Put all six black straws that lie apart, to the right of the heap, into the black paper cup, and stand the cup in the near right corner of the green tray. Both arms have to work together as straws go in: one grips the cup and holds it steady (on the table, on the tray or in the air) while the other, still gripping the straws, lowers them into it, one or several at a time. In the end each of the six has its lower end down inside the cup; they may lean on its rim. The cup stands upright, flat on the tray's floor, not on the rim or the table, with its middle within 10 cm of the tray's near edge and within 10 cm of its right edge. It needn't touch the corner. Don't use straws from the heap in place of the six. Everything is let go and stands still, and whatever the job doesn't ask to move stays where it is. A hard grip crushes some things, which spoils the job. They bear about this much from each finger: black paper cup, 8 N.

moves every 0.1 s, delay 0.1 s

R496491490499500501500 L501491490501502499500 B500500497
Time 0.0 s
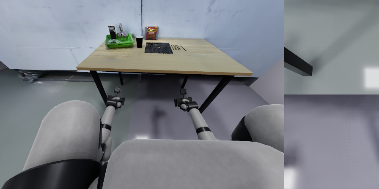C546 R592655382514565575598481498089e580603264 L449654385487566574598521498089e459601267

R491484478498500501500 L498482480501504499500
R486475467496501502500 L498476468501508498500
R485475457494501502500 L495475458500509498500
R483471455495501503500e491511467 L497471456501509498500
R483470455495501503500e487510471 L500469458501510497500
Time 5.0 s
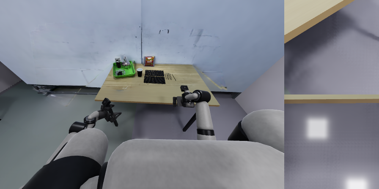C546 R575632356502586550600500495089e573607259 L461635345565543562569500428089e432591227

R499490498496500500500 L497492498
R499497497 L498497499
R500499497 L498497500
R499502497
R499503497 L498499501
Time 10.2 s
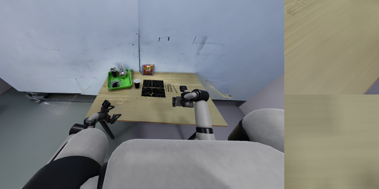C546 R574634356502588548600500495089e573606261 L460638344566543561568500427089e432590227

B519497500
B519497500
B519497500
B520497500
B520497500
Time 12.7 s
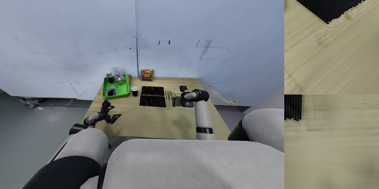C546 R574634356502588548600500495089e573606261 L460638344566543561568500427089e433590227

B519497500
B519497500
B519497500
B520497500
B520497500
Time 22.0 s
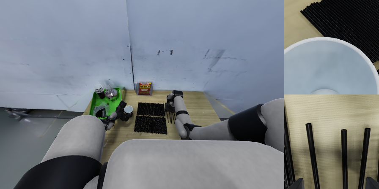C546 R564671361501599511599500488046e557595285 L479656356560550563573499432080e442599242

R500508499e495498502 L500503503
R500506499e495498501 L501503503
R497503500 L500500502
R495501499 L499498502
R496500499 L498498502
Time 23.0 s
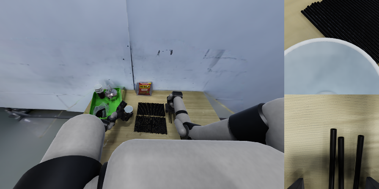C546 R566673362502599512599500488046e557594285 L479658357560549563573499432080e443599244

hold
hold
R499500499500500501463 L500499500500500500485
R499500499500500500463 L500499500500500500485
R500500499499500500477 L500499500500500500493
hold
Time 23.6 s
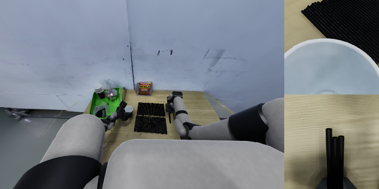C546 R566673362502599512599499488011e557594285 L479658357560549563573499432065e443599244

hold
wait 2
R499495500
R499490500
R500488499
R500487502
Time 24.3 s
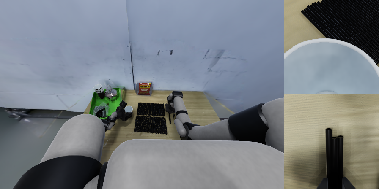C546 R566672360502599510599500488010e556594285 L479658357560549563573499432065e443599244

R500488502
R499490501
R499490501
R500490502
R500492502
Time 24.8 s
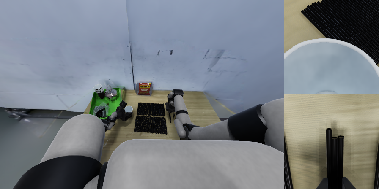C546 R565668361502599510599500488010e556595284 L479658357560549563573499432065e443599244

R499495502
R499496502
R500496502
R500496502
R499496502
R500497501
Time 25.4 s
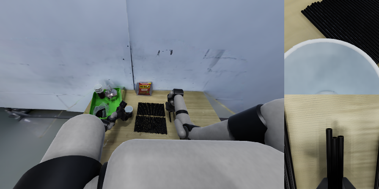C546 R565668361501599510599500488010e556595284 L479658357560549563573499432065e443599244

R501497501
R501498501
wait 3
R494491500503497503500
R487483501507495506500
R480474501510493509500
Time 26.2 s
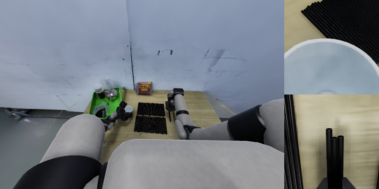C546 R563664362498599515600503491010e557597282 L479658357560549563573499432065e443599244

R478473497510492510500
R475473497511491511500
R474473499511491511500
R471475499511491511500
R469476500512491511500
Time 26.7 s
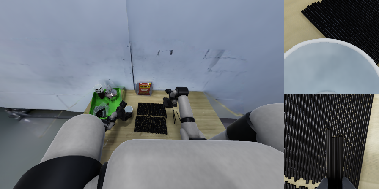C546 R550649363476592532597522509011e562602272 L479658357560549563573499432065e443599244

R468479501512492511500
R469482501510492510500
R478488501507494507500e508501493
R478487502508494507500e509501493
R475485503510494508500
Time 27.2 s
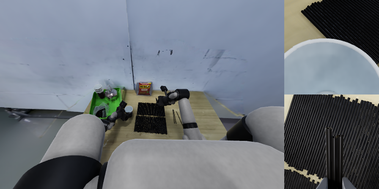C546 R534640363456579543590535527011e565605266 L479658357560549563573499432065e443599244

R476486501508494508500
R476487500508494507500
R473484502510493508500
R475486501508494508500
R478487502508495508500
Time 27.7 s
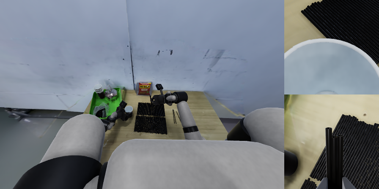C546 R520632364440564548579541544011e567606263 L479658357560549563573499432065e443599244

R472484502510493509500
R475487500507494508500e505498499
R476490501507494507500
R473492503510494508500
R476492501508494507500
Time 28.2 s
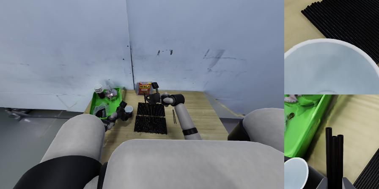C546 R508626365428548550569544558011e569606262 L479658357560549563573499432065e443599244

R478495502507495506500
R471496503510493508500
R476498501507494506500
R478500503508495505500
R470497506511494507500
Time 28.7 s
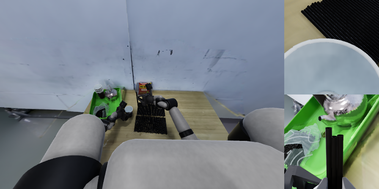C546 R495624365416530546555544571011e567606262 L479658357560549563573499432065e443599244

R474500503508495506500
R475500503508495506500
R469499504511494508500
R474501502508494505500
R483510499505496503500
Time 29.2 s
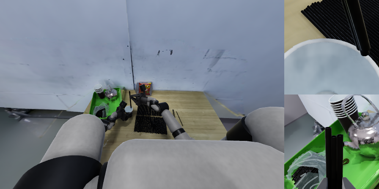C546 R480624365409512540541539582011e562605265 L479658357560549563573499432065e443599244

R488519500506498502500
R492529495503499501500
R499529494
R503522497
R501514499
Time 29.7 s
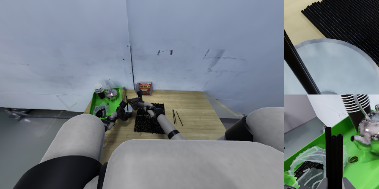C546 R476634363407506537536537586011e558604267 L479658357560549563573499432065e443599244

R500511499
R500511499
R501512498
R501510499
R500508499
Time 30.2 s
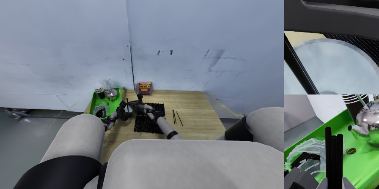C546 R476639362407506537537536586011e557604267 L479658357560549563573499432065e443599244

R500508499
R500508499
R501508499
R500504500501500498512
R500501501501500498512
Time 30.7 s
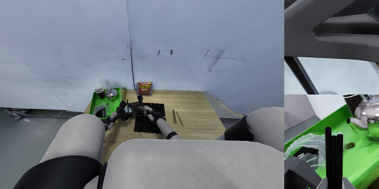C546 R476643361407506537537536586013e556604267 L479658357560549563573499432065e443599244

R500500501501500499507
hold
hold
hold
hold
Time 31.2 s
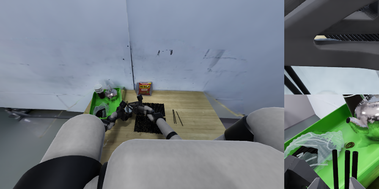C546 R476643362407506537537536586021e556604268 L479658357560549563573499432065e443599244

hold
hold
hold
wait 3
R511497496497502496500
R522494492494504493500
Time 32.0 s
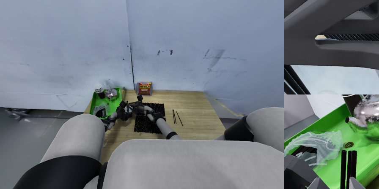C546 R476643362408508538538536585021e557605267 L479658357560549563573499432065e443599244

R533495491492506491538
R535499489490507491538
R528501490491505493523
R527502494491504493500
R532504498490506492500
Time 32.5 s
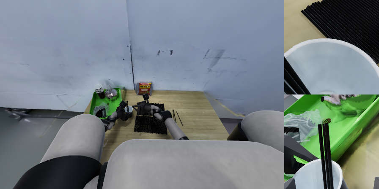C546 R491642359414527544552539576058e567607257 L479658357560549563573499432065e443599244

R531502500492506493500
R532503500492506493500
R533504498490506492500
R531502500491506493500
R529501500492505493500
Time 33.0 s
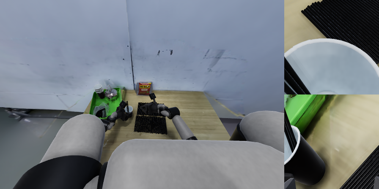C546 R508646359425546547566541563058e572607255 L479658357560549563573499432065e443599244

R531502499491506492500
R530501501492506492500
R530500502493505493500
R531500500491505492500
R530500501492505492500
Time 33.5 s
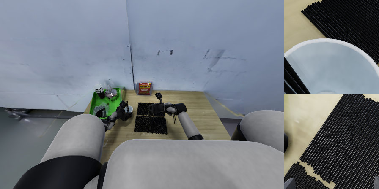C546 R524649359438564546578539549058e575606256 L479658357560549563573499432065e443599244

R528498502493505493500
R531500500492506492500
R529500501492505493500
R527499501492505493500
R531500502492506492500
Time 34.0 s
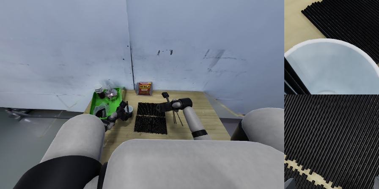C546 R541652359454578542588532536058e577604260 L479658357560549563573499432065e443599244

R529503500492505493500
R528503501492505492500
R532503501491506491500
R531502502492506491500
R530506502492506490500
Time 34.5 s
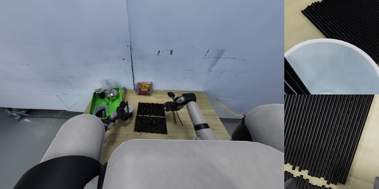C546 R557655359470590533595524522058e579602266 L479658357560549563573499432065e443599244

R530512501491506490500e504489519
R525510501492505492500e505489516
R518511501493504494500
R516513500493504494500
R514514499494504494500
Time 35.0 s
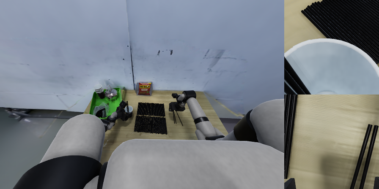C546 R570662359487597522599511510058e580598274 L479658357560549563573499432065e443599244

R511510501496504494500
R507504503498502496500
R505502504499501497500
R506503503498501497500
R505504501498502497500
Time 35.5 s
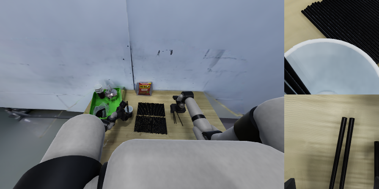C546 R575668358494599515600505505058e577596278 L479658357560549563573499432065e443599244

R506503502499502497500
R505502503499501498500e502493507
R505503502498501498500e503492508
R503502503499501499500
R501499502
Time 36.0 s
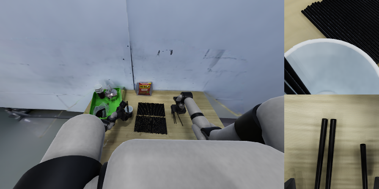C546 R578671358499599512600501501058e576594281 L479658357560549563573499432065e443599244

R499498501
R498498501
R498497501
R498497501
R498498501
R497498501
R499498501
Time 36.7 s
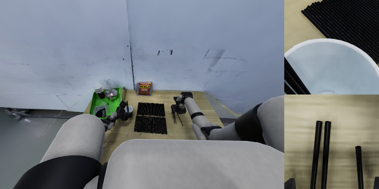C546 R579671359500599512600500501058e577594282 L479658357560549563573499432065e443599244

hold
hold
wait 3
R501501500
R503502500
R502505500
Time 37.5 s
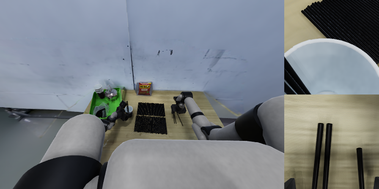C546 R579671359499599512600501501058e577593282 L479658357560549563573499432065e443599244

R501507500
R501506499
R501504500
R501503499500500499460
R500502499500500499460
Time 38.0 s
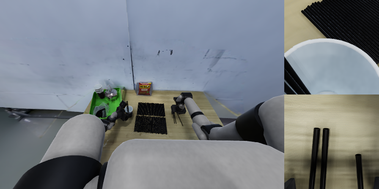C546 R579673359499599512600501501051e577592283 L479658357560549563573499432065e443599244

R502501498499500499465
R501501498499500500486
R501501498
R501501498
R501501498
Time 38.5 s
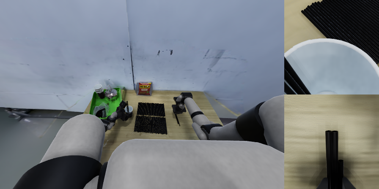C546 R579673360499599512600501500010e577592283 L479658357560549563573499432065e443599244

R501501498
R501496498
R501491499
R501484498
R501477501
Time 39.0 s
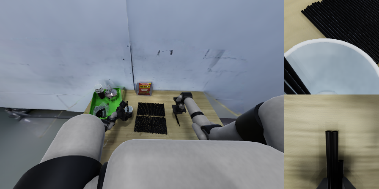C546 R578672358499599511600501501010e577593283 L479658357560549563573499432065e443599244

R501483502
R503493501
R503498499
R502498499
R502498500
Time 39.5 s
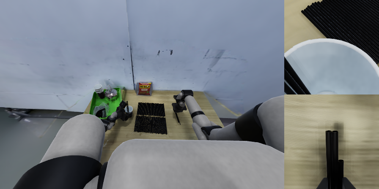C546 R578667359500599512600500502010e577593282 L479658357560549563573499432065e443599244

R502498500
R502498500
hold
hold
hold
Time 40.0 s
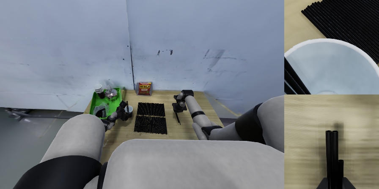C546 R578667359499599511600501501010e577594281 L479658357560549563573499432065e443599244

R493490501503498503500
R485482501506496506500
R476472503510494510500
R471469501511493512500
R468469500511492513500
R466470500511492513500
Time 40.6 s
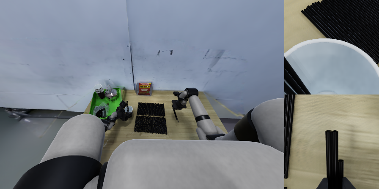C546 R570655361484595525599514510010e581597274 L479658357560549563573499432065e443599244

R464472501511492513500
R461473502512492514500
R461476502512492513500e510501488
R462480502511492512500e510499490
R474486501508495507500
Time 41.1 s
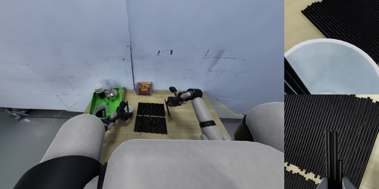C546 R552642362459582539591532527010e584600267 L479658357560549563573499432065e443599244

R473485502508495508500
R465483502509493511500
R468484501508494510500
R470485501508495509500
R466482502510494510500
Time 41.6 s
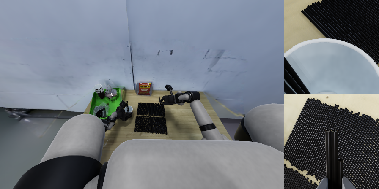C546 R539635364445570546583540539010e585601264 L479658357560549563573499432065e443599244

R469484501508494509500
R471484501508494509500
R467482502510494510500
R470485500508495508500
R472487501508495508500
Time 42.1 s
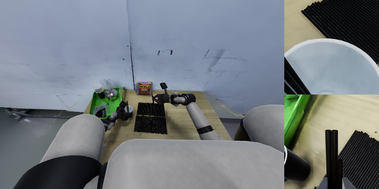C546 R523627364429551548570547554010e583602262 L479658357559549563573499432065e443599244

R469484504511494509500
R471486503509495508500
R471490503508496508500
R467489504510495509500
R470493500508494507500
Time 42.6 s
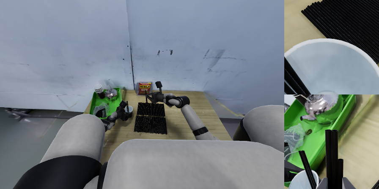C546 R510621366419533549559547565010e581602262 L479658357560549563573499432065e443599244

R471494502509495507500
R466494504511495509500
R469495500508495508500
R471496501508495507500
R466496503510494509500
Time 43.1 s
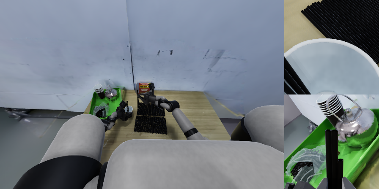C546 R496620366412514545546546576010e574603264 L479658357560549563573499432065e443599244

R469498501508495507500
R469499499508495507500
R467500501511494508500
R475517495507496505500
R486525491503498501500
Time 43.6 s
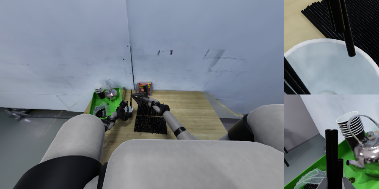C546 R483622368408496539535540585010e565603268 L479658357560549563573499432065e443599244

R493519492
R494520492
R495516494
R497517495
R497512496
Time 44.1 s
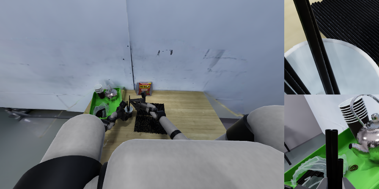C546 R480634364408495538533540585010e560604269 L479658357560549563573499432065e443599244

R496509496
R496507496
R496507496
R496506496
R496505497
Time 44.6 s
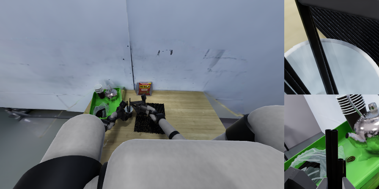C546 R480640363408495539534540585010e558603270 L479658357560549563573499432065e443599244

R496504497
R496504497
R496502497
R496499498502498500512
R496497498502498500512
